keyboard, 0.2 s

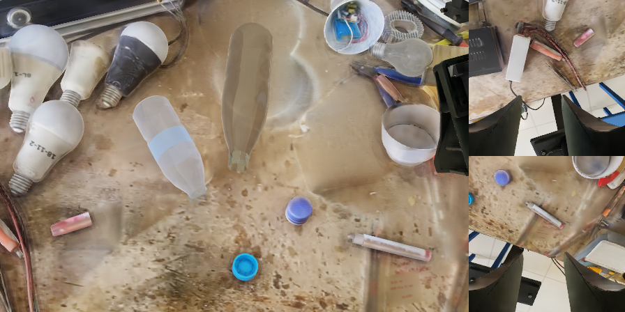R 272 477 295, -18 90 40, 93 2 37, 42. L -243 481 275, 18 87 46, 96 -6 -26, 42. Camera 703, 9 86 50, 99 -10 0

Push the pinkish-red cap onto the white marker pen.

R> d2 f23 s2 q7 x1 L> d13 f23 w1 i2 e7 l1 x1
